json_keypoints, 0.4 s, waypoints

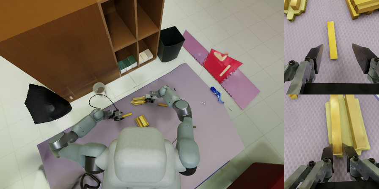R 507 -17 33, -6 57 -82, 99 12 1, 16. L 351 188 71, 17 -58 -80, -97 -25 -2, 52. Camera 30 -10 1505, 35 1 -94, 2 -100 -1
{"right": {"points": [514.7, -85.7, 131.1, 489.0, -19.4, 32.7, 525.2, -15.0, 33.0]}, "left": {"points": [330.4, 257.9, 166.2, 316.2, 179.1, 69.9, 385.8, 197.3, 71.6]}}

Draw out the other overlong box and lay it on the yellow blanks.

{"right": {"points": [514.3, -85.8, 130.9, 489.9, -20.0, 32.2, 522.9, -15.8, 32.5]}, "left": {"points": [328.3, 276.6, 160.2, 323.2, 193.7, 67.7, 384.8, 215.5, 67.8]}}
